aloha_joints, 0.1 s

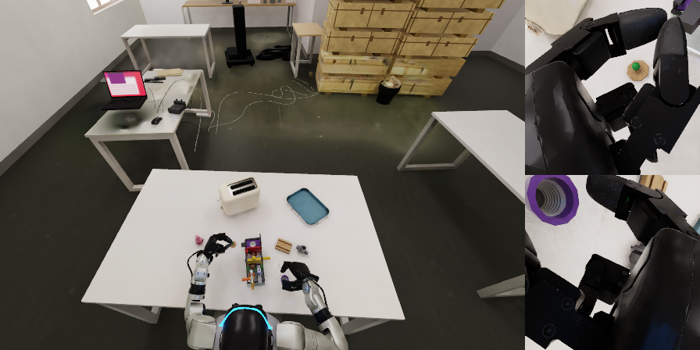R joints 12 -60 12 -28 -7 19 20, 230 -145 59, -16 47 -87, 94 33 1, 56, tips 2 51 133, -1 118 129, -40 44 61. L joints -13 24 1 -6 -9 36 -14, 356 113 124, 16 -96 -23, -99 -16 0, 0, tips 0 -85 126, 1 -87 128, -41 -42 56. Camera -64 -54 1088, 67 3 -74, 4 -100 0
[-0.228, 0.413, 0.022, -0.100, -0.152, 0.631, -0.253, 0.00, 0.000, -0.085, 0.126, 0.001, -0.087, 0.128, -0.041, -0.042, 0.056, 0.201, -1.045, 0.215, -0.489, -0.115, 0.330, 0.350, 0.59, 0.002, 0.051, 0.133, -0.001, 0.118, 0.129, -0.040, 0.044, 0.061]

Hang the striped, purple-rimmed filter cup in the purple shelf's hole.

[-0.228, 0.413, 0.022, -0.100, -0.152, 0.631, -0.253, 0.00, 0.000, -0.085, 0.126, 0.001, -0.087, 0.128, -0.041, -0.042, 0.056, 0.198, -1.027, 0.242, -0.471, -0.131, 0.315, 0.338, 0.56, 0.002, 0.051, 0.133, -0.001, 0.118, 0.129, -0.040, 0.044, 0.061]
